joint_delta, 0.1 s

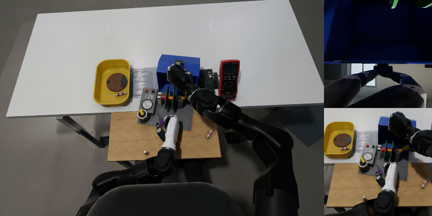R joints -67 -32 58 12 -101 -10 14, 621 -65 189, 91 -21 -36, 22 98 -1, 0, tips -6 98 165, -6 127 174, -16 96 119, -34 97 119, -51 98 109. L joints -39 8 -60 -8 129 -13 -61, 456 20 37, 71 56 -43, 63 -78 2, 38, tips -14 89 171, -15 151 177, 1 103 122, 22 107 121, 38 109 117. Camera 154 -11 853, 40 3 -91, -2 -100 -5

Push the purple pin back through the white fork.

R484497507493507500491500t500499500i500500500 L500500500500500500500506t500500500i500500500
